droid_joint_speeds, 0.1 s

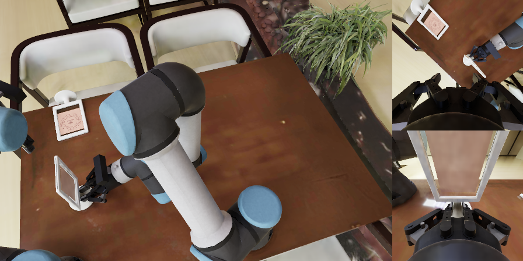R joints -153 -50 140 -218 -40 -45, 254 202 36, 0 86 -51, 100 0 -1, 23. L joints -205 -117 116 -88 -91 18, 321 285 303, -2 0 -100, -68 -74 2, 85. Camera -188 -54 976, 51 -16 -84, -29 -96 0

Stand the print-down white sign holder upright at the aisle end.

[0.00, 0.02, 0.00, -0.02, 0.00, 0.00, 1.00, 0.00, 0.00, 0.00, 0.00, 0.00, 0.00, 0.00]
